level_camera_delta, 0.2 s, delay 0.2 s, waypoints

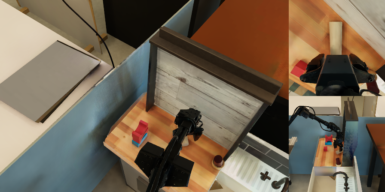R 145 790 357, 1 100 1, 100 -1 8, 55. Camera 843, 0 83 56, 100 0 0

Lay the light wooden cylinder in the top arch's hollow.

R501502499500501502501
